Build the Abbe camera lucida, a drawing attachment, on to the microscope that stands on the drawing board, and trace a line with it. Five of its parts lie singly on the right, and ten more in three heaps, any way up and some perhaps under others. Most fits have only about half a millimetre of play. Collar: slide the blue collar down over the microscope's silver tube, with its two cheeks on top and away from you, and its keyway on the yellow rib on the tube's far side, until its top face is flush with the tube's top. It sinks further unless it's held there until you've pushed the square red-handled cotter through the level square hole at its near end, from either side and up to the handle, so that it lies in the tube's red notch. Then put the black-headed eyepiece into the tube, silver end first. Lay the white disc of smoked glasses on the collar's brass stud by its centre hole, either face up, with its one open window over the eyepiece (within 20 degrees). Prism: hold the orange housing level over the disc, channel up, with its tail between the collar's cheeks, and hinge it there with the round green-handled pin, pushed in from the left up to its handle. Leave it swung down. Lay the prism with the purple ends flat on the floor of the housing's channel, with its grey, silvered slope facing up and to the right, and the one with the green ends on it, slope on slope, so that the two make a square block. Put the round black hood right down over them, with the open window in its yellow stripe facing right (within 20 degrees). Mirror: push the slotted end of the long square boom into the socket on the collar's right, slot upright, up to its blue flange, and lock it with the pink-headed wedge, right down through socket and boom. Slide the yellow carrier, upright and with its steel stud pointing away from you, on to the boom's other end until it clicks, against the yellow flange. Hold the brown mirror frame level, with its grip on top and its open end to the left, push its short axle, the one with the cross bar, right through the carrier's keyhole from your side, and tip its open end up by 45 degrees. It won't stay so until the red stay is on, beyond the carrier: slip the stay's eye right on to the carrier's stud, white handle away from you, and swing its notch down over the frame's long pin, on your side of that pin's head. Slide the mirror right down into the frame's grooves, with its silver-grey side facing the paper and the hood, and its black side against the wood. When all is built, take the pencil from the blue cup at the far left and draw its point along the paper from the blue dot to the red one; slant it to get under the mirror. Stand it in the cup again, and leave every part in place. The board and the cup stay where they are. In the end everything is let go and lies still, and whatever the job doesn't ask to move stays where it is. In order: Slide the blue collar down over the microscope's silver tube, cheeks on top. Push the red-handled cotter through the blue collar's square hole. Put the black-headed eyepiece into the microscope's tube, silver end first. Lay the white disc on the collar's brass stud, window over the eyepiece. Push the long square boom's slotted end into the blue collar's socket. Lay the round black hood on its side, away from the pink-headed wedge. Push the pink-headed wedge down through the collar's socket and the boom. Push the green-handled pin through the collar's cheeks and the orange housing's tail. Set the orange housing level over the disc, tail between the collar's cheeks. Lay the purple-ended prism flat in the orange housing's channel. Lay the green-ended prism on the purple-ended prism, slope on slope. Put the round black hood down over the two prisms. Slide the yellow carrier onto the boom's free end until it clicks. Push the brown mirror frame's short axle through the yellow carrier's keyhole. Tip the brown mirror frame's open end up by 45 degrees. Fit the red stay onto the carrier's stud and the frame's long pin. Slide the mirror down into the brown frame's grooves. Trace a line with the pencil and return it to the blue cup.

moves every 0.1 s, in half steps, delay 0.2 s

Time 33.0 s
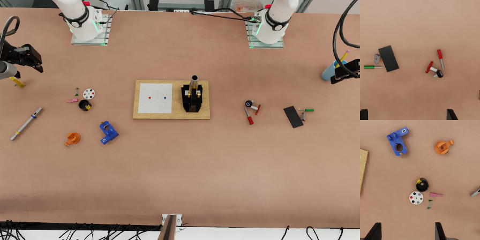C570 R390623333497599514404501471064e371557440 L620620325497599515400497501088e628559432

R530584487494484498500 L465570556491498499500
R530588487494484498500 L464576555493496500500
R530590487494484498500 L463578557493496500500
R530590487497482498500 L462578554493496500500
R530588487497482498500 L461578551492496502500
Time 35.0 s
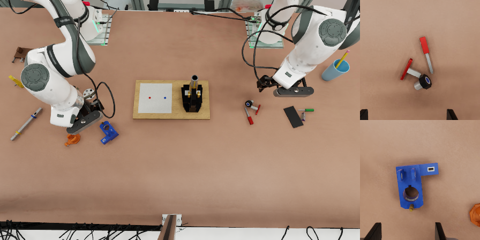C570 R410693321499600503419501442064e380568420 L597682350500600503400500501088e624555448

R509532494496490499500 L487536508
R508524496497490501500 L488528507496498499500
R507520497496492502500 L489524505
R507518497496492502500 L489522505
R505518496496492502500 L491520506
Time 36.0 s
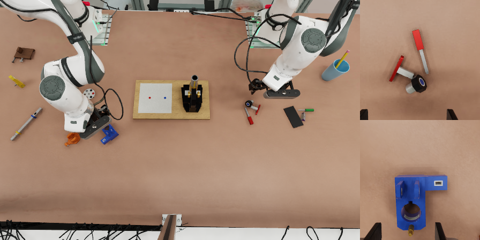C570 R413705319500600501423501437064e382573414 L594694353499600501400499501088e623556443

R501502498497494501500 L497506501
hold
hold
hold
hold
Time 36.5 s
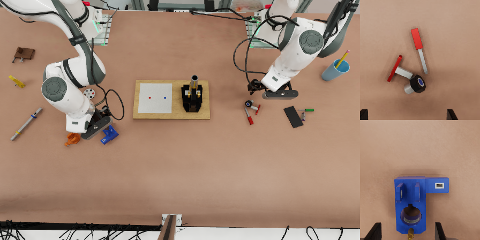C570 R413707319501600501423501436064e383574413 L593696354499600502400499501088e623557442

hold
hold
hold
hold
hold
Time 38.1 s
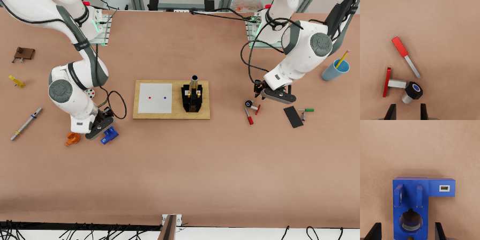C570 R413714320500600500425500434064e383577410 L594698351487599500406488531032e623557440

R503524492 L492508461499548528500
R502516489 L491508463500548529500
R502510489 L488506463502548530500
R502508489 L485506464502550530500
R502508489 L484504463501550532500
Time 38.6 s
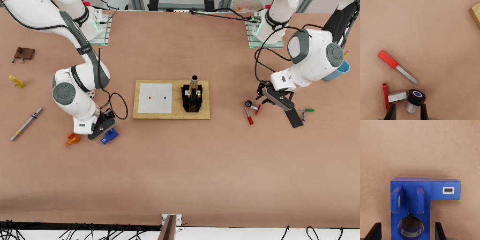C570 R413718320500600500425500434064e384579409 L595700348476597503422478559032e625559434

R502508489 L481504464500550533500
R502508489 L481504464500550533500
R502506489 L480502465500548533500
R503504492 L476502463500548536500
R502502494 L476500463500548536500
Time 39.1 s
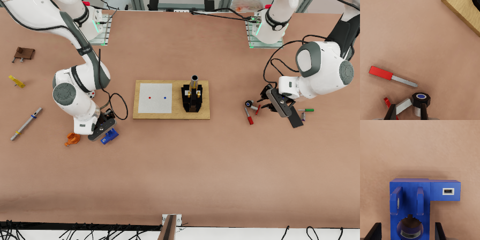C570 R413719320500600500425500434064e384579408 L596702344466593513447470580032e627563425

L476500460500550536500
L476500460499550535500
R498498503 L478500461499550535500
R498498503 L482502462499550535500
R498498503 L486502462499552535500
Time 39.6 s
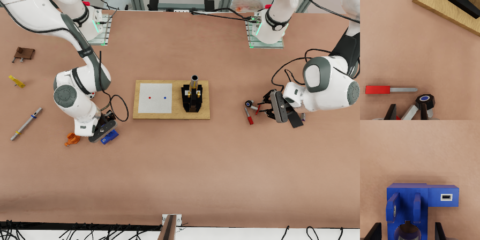C570 R414719318500600499425500434064e384580407 L595704340458588524479465591032e631568416

R498498503 L489502462500552533500
R498498503 L491502463498552532500
R498498503 L489502462497552534500
R498498503 L488500463499552535500
R498498503 L488500463499552535500
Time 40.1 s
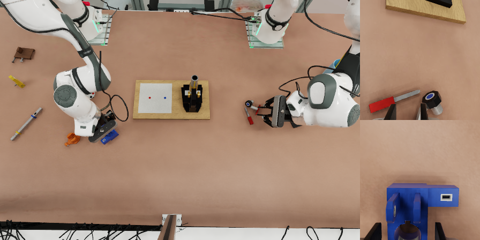C570 R414719318500600499425500434064e384580407 L595706337455581537513465593032e634577406

R498498503 L490500465499552535500
L491500463499552535500
L490502465499552535500
L490502465497550537500
L490502465497550537500
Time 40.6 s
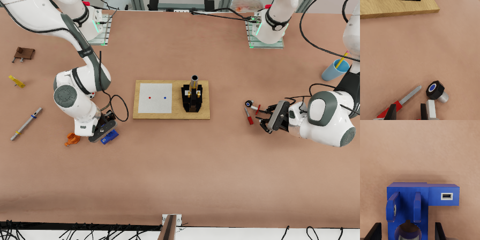C570 R414720319500600500425500434064e384580407 L594708333459576551546469583032e636588396

L491502466499550538500
L490502467500550536500
L489504466499550535500
L488508468499550535500
L485508471499550535500
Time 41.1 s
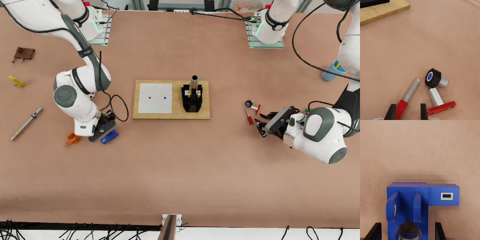C570 R414720319500600500425500434064e384580407 L595711330465570562573479565032e637600389

L488502475499538528500
L488502478499536528500
L492502480500536529500
L492496483500528526500
L492496483501526524500
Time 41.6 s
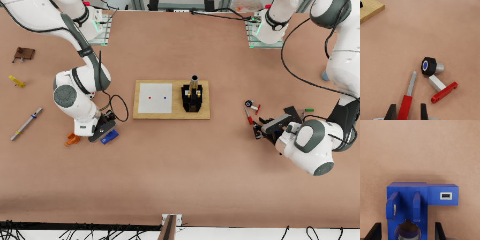C570 R414719319500600500425500434064e384580407 L594714328475567570590489543032e633613383

L493498486499526523500
L493492488500520522500
L492490490501512517500
L494486491502508516500
L497486493502506516500
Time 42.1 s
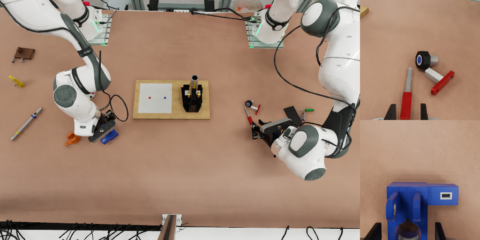C570 R414719319500600500425500434064e384580407 L594716327480566573595495530032e630621381

L497484493501506513500
L496484495501504513500
L496488495502502511500
L498492496502500508500
L498496496501500506500
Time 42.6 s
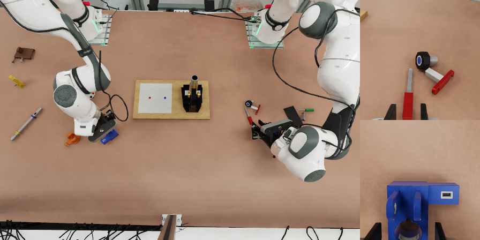C570 R414719319500600500425500434064e384580407 L593715326480565573596498528032e629623381

hold
hold
hold
hold
hold
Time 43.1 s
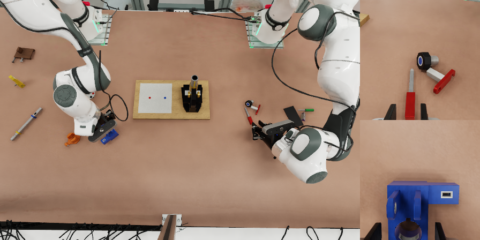C570 R414719319500600500425500434064e384580407 L593715325479564574596501527032e630625381

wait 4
R500500500499500502460 L499504509
R500500500499500502460 L497510515
R501500498500500500460 L493518524
R503500499500500500460 L491526532
R503500499500500500460 L491528535
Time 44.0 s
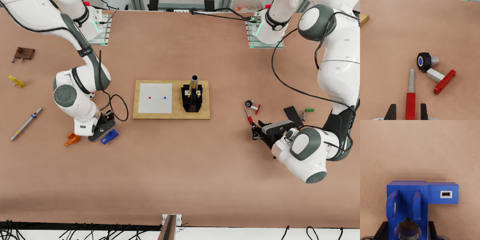C570 R413719319500600500425500434047e384580407 L593715326479564574596501527032e630625381

R503500499500500500460 L493522536
R503500499500500500460 L497512529499500497500e529466507
L499508528e532468506
L501508524
L500512522
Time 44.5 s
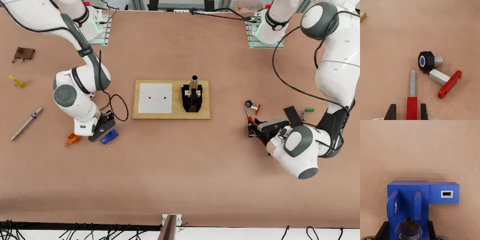C570 R413719319500600500425500434046e384580407 L591720330479563575596501526032e631623381

L501512520
L500512522497500493500
L500512522497500493500
L501508520497500493500
L503506517497500493500e523476505
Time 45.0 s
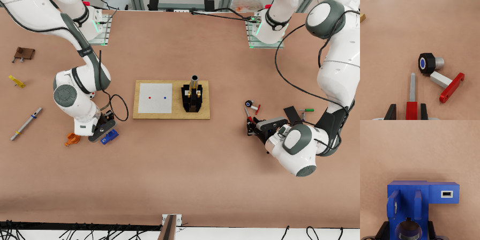C570 R413719319500600500425500434046e384580408 L590722332478562575596502526032e634623381

L506502513497498493500e523478505
L505502511496498495500
L504504508496498495500
L504506508497498493500
L502502511
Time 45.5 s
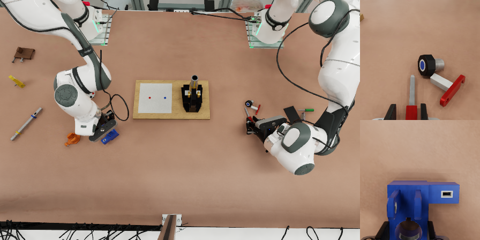C570 R414719319500600500425500434046e385580408 L590722334478563575597502526032e635621382

L501500510
L502498508
L502500504
hold
hold
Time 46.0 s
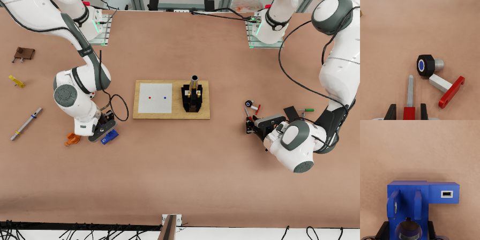C570 R413719319499600500425499434046e385580408 L590723335480564574596500526032e636619382

hold
hold
hold
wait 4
R501494498 L497502498501500503469
R501486498 L497502498501500503469
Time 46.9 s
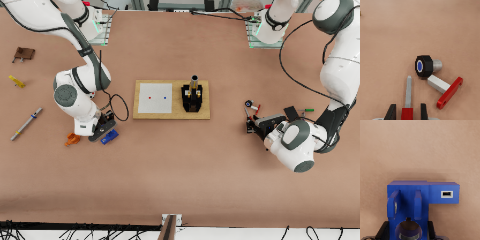C570 R413719319499600500425499434046e385580408 L591723335480564574596499527032e637619382

R501468498 L497502498501500503471
R502452501 L497502498499500502487
R512432508502502501490 L497502498499500502487
R519418515502506501490 L497502498499500502487e510510499
R540416524502510501490 Le511512498
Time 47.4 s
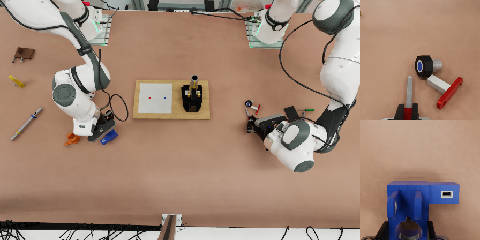C570 R414716318500600499425499434046e384579409 L591723335480564574596499527013e637619382

R554420531502512501490
R553436532502512501490
R558444536502512501490 L503502499
R560450537503514499490 L503502499
R564450537503516499490 L503502499
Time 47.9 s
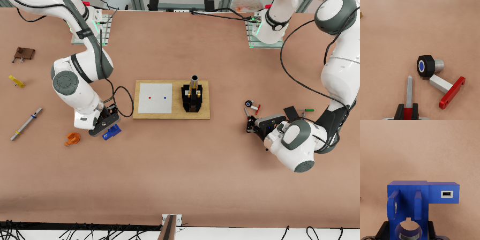C570 R423703321499600499421499439046e386573415 L590723335479564574596501527013e638620382

R568448538503516499490
R573444538501516498490
R574442537501516498490 Le508510498
R549456527503512499490 Le508512498
R549458527503512499490
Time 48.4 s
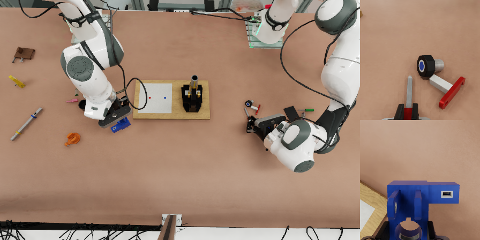C570 R436694327499600499415499447046e388570421 L590723335479564574596500527013e638620382

R553456525503514499490
R564452530502516501490
R551460524502512501490
R555458526502512501490
R556456525502514501490
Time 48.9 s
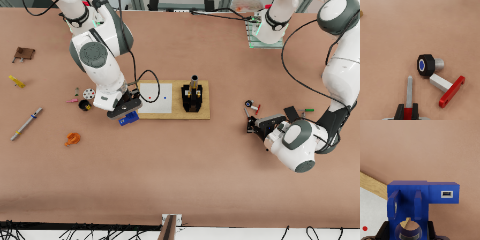C570 R448686332499600499411499454046e390568424 L590723334479565573596501527013e640620382

R563450527502516501490
R547460519502512501490
R551458521500512500490
R554458524500512500490
R563452527502514501490 Le506512499
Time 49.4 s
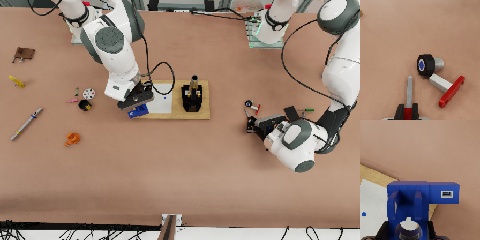C570 R460679337499600499408499462046e393568427 L590723335479565573596501527013e640621382

R548462522502510501490 Le506512499
R552460522502512501490
R556460520502514501490
R566456524502516501490
R552468515502512501490
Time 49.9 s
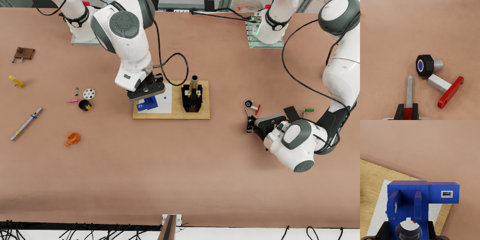C570 R470672342500600500405500469046e396568429 L590723335480565574596500526013e641621382

R558470517502512501490
R564474516502514501490
R574470518502516501490
R558480510501510503490
R564480511501510503490
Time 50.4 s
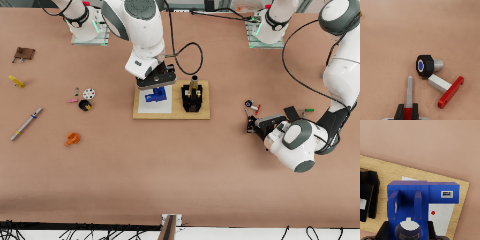C570 R481664348500600500402500478046e398568430 L590723335479564574596500527013e641621382

R567480511501514503490
R577476515501516503490
R559482508501512503490
R564484508501512503490
R568488509499514502490
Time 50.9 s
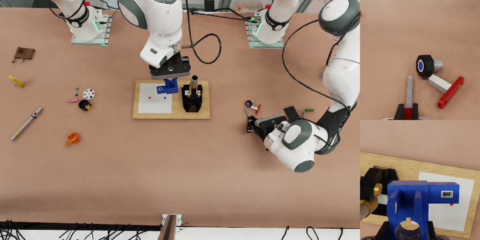C570 R494659353500600500401500486046e404571430 L590723335479564574596500527013e641621382

R577486510499514502490 Le506510499
R584492514499514502490 Le506512499
R579500511499514504490
R569506507499512504490
R547508495498510503490
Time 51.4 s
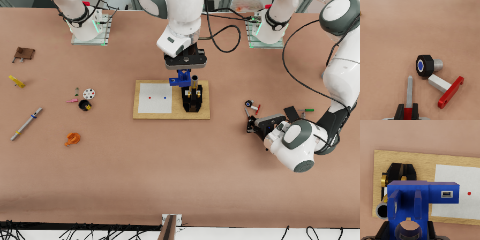C570 R507655359501600501400501494046e410576429 L590723335480564574596500526013e641622382

R535516487498508503490
R524518485498506503490
R517516485498506503490
R510520485
R505520484
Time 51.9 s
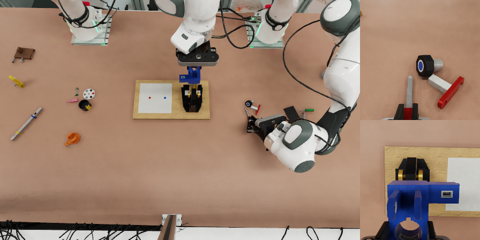C570 R516657362500600502400500500046e416582428 L590723335479564574596500527013e642622382

R501520484
R501520484
R502522482
R502518482
R502518482
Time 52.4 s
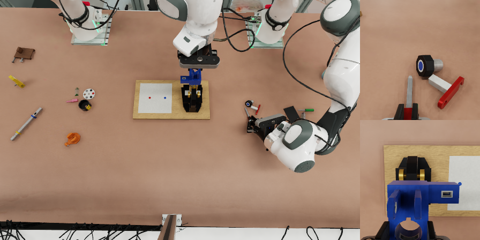C570 R517660362499600502400499501046e418583427 L590723335479564574596500527013e642622382

R502518482
R502514482
R502512482
R499510483
R499508483
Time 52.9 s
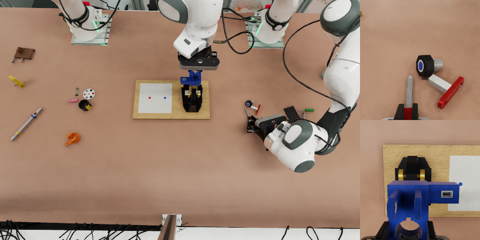C570 R517662362499600503400499501046e418584427 L590723335479564574596500527013e642622382

R499508483
R499508483
R500508486
R501508491
R501504496
hold
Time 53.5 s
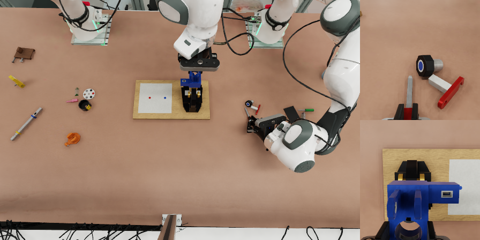C570 R517663361499600500400499501046e418584427 L590723335479564574596500527013e642622382

hold
hold
hold
hold
hold
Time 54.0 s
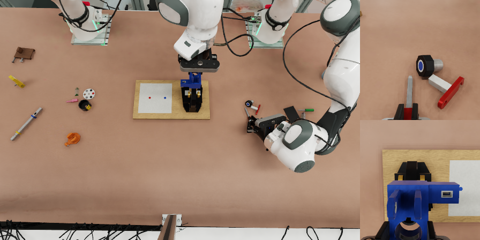C570 R517663360499600500400499501046e418585426 L590723335479564574596500527013e642622382

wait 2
R500500500 L500494500
L500486500
R501504498 L500470500
R501506498 L500452500
R501508498 L496426502500494500490
R502510497 L495404504500490500490
R502514497 L494386513500480500490
R502516497 L492376526500472500490
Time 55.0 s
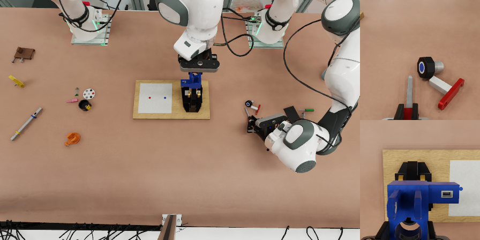C570 R517663360499600500400499501046e418585426 L590720334478564573596500528013e643621383

R502518497 L488376540503462499490
R502518497 L487382549501454498490
R501518498 L486390558501450498490
R501518498 L486396565501448498490
R501520498 L486402572502446497490
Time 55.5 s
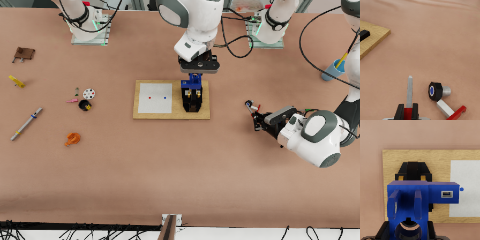C570 R518665360499600501400499501046e418585426 L588704334463564568588501547013e652609389

R498520499 L488406573502446494490
R498516499 L488412576502446494490
R497514501 L488416576501446491490
R497512501 L491422575501444491490
R497512501 L491428575502444489490
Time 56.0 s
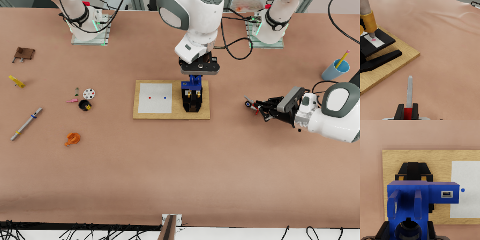C570 R518666360499600501400499501046e419586426 L584687340441561553568503573013e662589404

R498512499 L494436575502442487490
R498512499 L497446574504442483490
R498510499 L498458573503440481490
R498506499 L508480568503450478490
L516506556500456474490
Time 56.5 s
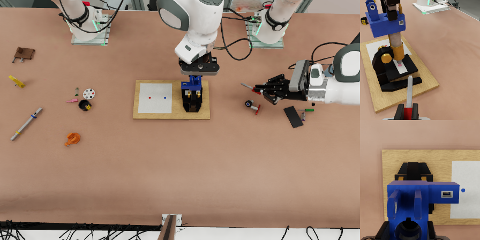C570 R518667360499600501400499501046e419586426 L578667349424556532541503591013e655568426

L516518549500454471490
L509510537495452471490e177518637
L509500523489460473490
L502482516484464480490
L496474509486466488490
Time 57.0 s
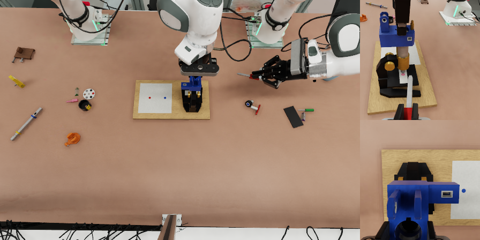C570 R518668360499600501400499501046e419586426 L575663360420558517516494599013e615557447

L495470508489468495490
L497472508491470496490
L501474503491474499490
L499474502491476499490
L497472501490478501490
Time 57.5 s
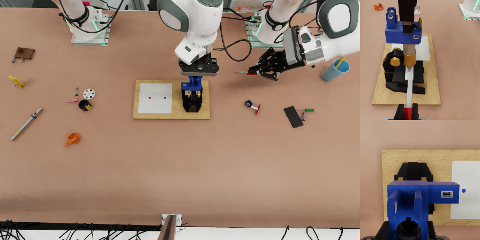C570 R518668360499600501400499501046e419586426 L572661363423564505502495600013e594562461

L494470501488478500490
L494468501488476500490
L497470501488478500490
L501474498488482500490
L505476496488486500490
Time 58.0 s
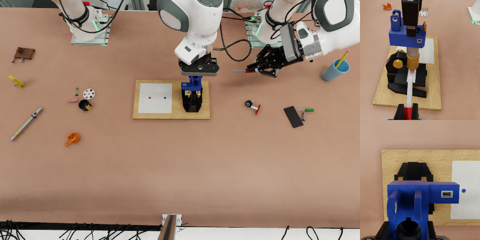C570 R518668360499600501400499501046e419586426 L570660364423564500494494600013e590564467

L507476493487488501490
L505474492487488501490
L505474492489488502490
L506478494490490501490
L505484496491494499490
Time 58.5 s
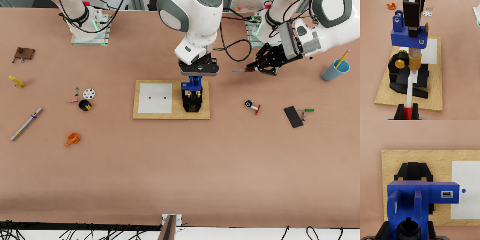C570 R518668360499600501400499501046e419586426 L570659365423564496491495599013e587566471

L504490498493496496490
L502496497496498495490
hold
hold
hold
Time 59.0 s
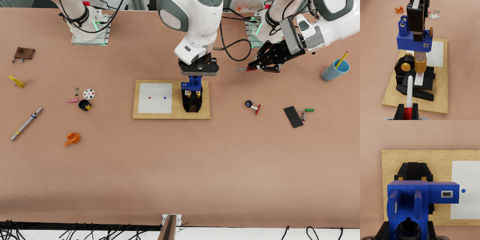C570 R518668360499600500400499501046e419586426 L570657364424564491487499599013e585569475

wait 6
R499504502
R499506502
R499510502
R499516502
R499520502 L502500497
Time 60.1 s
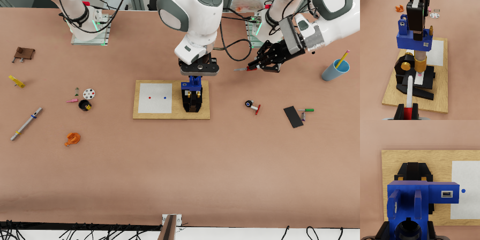C570 R518668360499600500400499501046e419586426 L570657365424564491487499599013e584569476

R499524502 L502498497
R500528500 L502498497
R500532500 L502498497
R500534500 L501498496
R500536500
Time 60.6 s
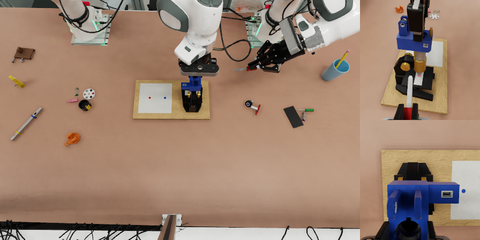C570 R518668360499600500400499501046e419586426 L570657365424564491487498599013e584569475

R500536500
R500536500
R500534500
R500534500
R500530500
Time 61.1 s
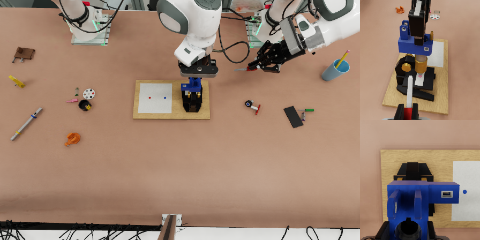C570 R518671360499600500400499501046e419586426 L570657364424564491487499599013e584569475

R500528500
R500526500
R500526500
R500522500
R500516500
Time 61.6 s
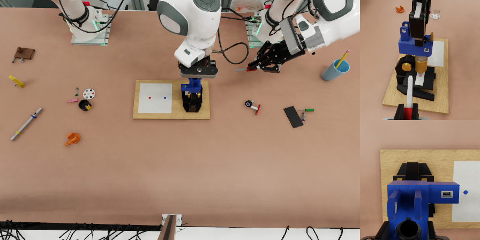C570 R518672360499600500400499501046e419586426 L570657364424564491487499599013e584569475

R500508500
hold
hold
hold
hold
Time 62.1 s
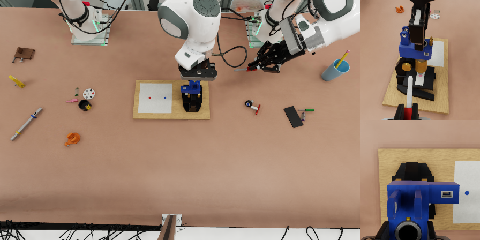C570 R518675360499600501400499501046e419587425 L570657364424564491487499599013e584569475

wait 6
L483516503500504500490
L465534503500508500490
L443550503502510501490
L428556500501512503490
L427546495500510507490
L421542493500510507490
L422534492499508509490
